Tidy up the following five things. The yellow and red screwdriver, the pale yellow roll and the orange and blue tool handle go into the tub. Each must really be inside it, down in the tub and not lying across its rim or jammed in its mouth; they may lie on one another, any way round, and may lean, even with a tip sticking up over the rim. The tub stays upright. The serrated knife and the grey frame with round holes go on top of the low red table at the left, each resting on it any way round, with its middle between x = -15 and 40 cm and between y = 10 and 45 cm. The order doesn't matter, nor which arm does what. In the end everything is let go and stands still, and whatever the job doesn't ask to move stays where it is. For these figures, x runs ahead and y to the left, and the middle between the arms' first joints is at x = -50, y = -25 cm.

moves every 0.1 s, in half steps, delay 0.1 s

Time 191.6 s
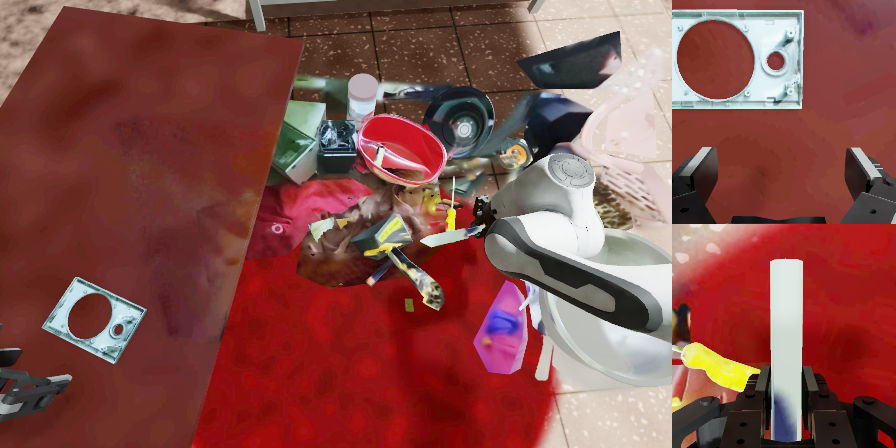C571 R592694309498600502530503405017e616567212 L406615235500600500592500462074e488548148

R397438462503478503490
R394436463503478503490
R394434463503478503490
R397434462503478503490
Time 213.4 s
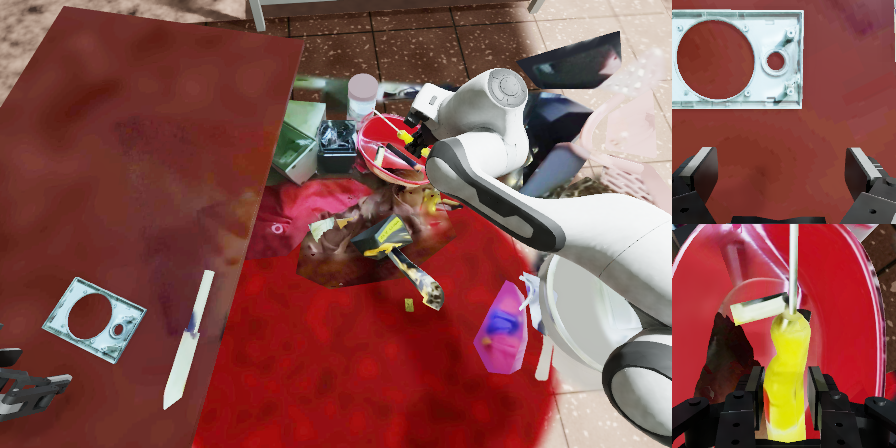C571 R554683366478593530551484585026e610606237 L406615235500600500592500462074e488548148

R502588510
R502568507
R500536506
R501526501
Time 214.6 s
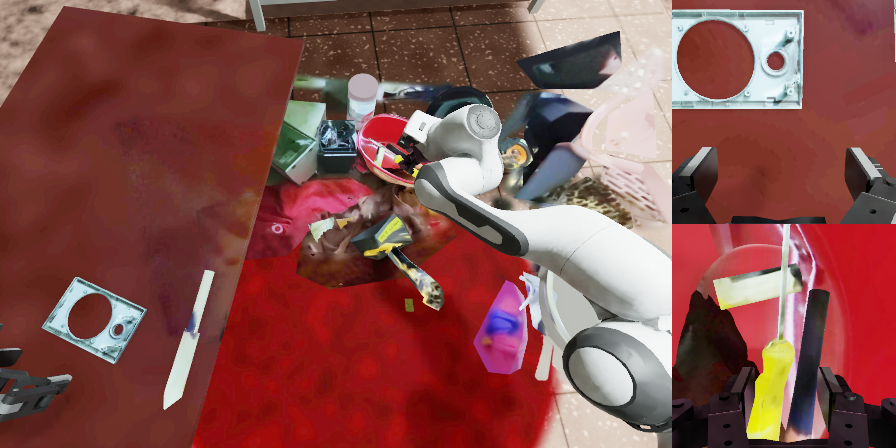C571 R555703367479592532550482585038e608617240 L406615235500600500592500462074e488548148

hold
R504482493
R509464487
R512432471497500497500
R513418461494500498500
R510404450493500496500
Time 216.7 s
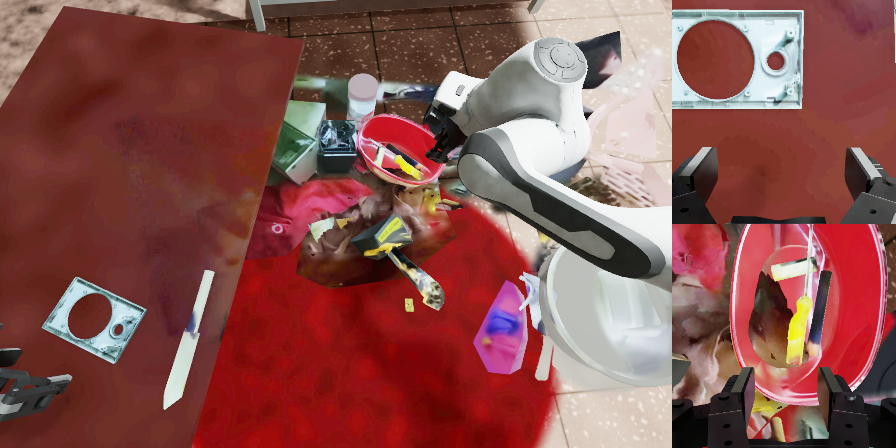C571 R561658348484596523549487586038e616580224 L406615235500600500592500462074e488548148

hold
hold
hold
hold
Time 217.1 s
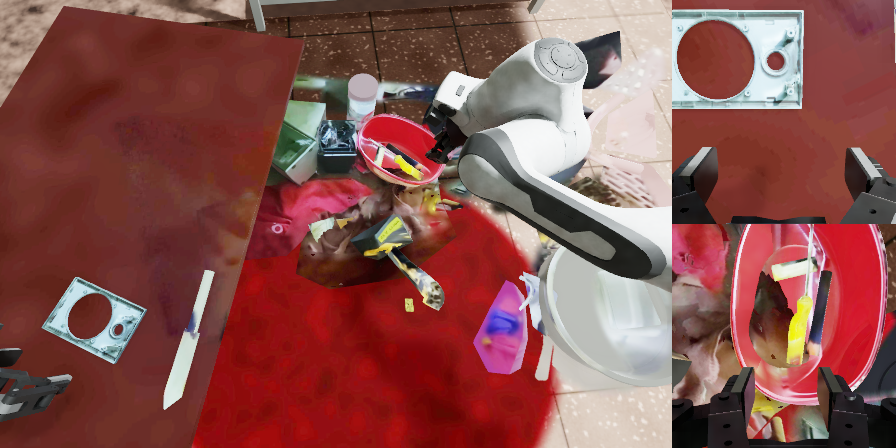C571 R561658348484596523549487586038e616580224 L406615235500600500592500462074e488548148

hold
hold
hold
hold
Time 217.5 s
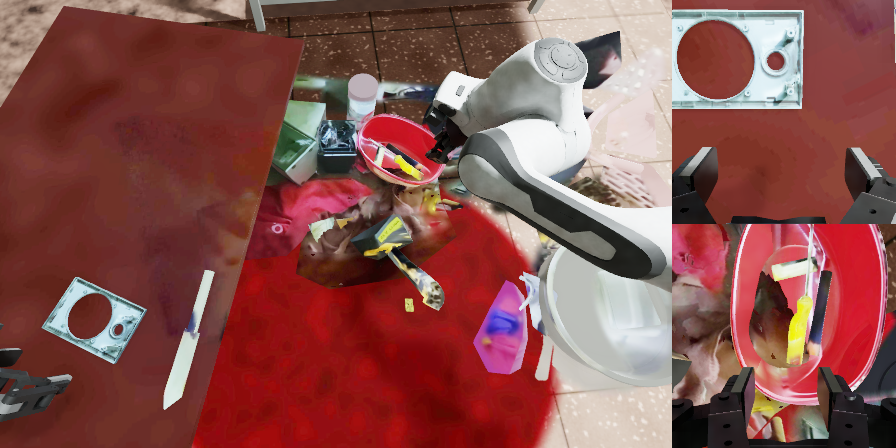C571 R561658348484596523549487586038e616580224 L406615235500600500592500462074e488548148

hold
hold
hold
hold
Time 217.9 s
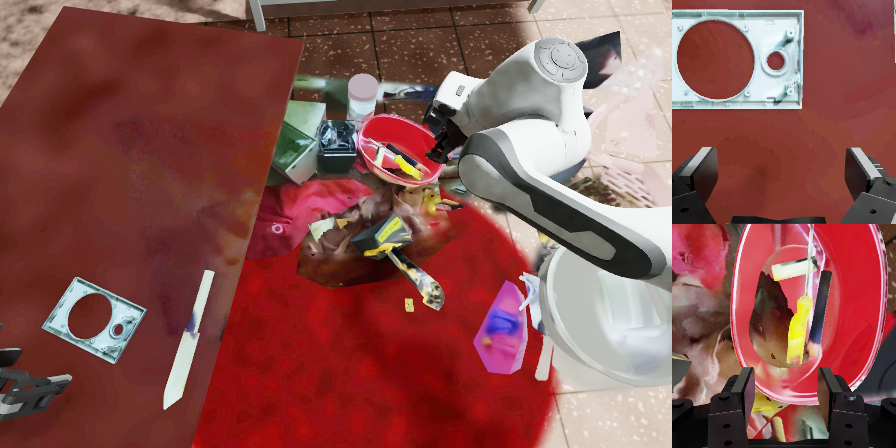C571 R561658348484596523549487586038e616580224 L406615235500600500592500462074e488548148

done
